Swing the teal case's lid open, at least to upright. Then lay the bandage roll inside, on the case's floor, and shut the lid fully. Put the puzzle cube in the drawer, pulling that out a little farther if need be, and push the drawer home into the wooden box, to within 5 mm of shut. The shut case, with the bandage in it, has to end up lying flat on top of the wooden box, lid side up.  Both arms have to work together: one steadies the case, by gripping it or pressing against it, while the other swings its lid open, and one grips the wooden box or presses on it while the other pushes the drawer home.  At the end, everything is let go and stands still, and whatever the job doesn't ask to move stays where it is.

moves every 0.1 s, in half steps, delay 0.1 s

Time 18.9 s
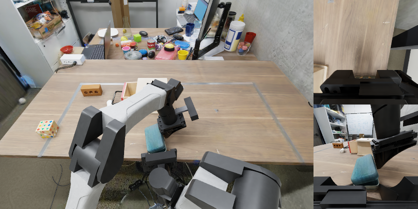C546 R495651329488513598599498513071 L506644342533594502512498401018

R505498502 L436426512512500498500
R505498502 L429432511513498500500
R505498502 L422444507511500500500
R505498502 L417456505511500502500
R505498502 L418470508511500502500
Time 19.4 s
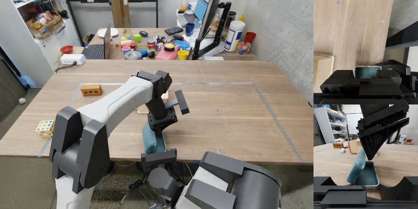C546 R495651329488513598599498513071 L497635341534594502513498401018

R505498502 L422476513515502501500
L435476515516502498500
L443474514516504498500
L461456514518504496500
L473442514517504494500
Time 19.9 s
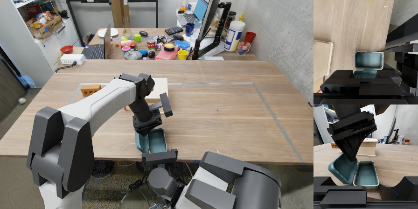C546 R496651329490513599599498511071 L483637340532595502514497401018

L488412519521502486500
L499388520521502482500
L493374532527500473500
L486370543530498466500
L453402551530492459508
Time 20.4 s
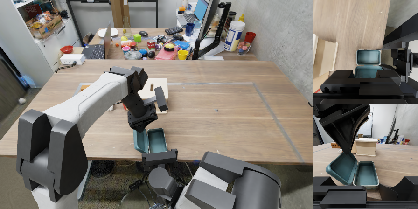C546 R496651329490513599599498511071 L481629341538593504514498401018

L428440560527488456508
L399490575523484451520
L384530574513484448517
L378522585520484444523
L380510597528486443515
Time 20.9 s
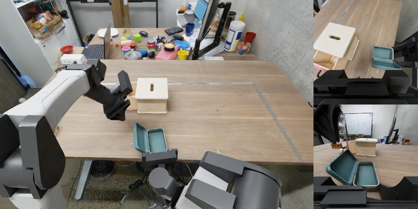C546 R496651329490513599599498511071 L460626355559577522531504405038

L389506592528486443524
L394500589531488444515
L407496589531488450521
L416496584529488456512
L435496573526490465510
